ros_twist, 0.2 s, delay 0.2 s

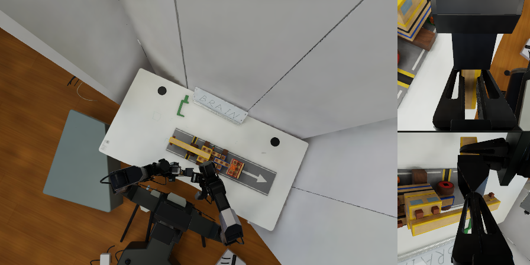R 228 -24 219, -12 52 -85, -20 82 53, 3. L 207 32 120, 20 -82 -53, -91 -35 20, 16. Camera 330 -4 1430, 10 4 -99, 41 -91 0

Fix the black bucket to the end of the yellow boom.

right_twist: {linear: {x: -0.004, y: -0.001, z: -0.005}, angular: {x: -0.01, y: 0.02, z: 0.01}}
right_gripper: {position: 0.018}
left_twist: {linear: {x: 0.000, y: 0.000, z: 0.000}, angular: {x: 0.00, y: 0.00, z: 0.00}}
left_gripper: {position: 0.000}
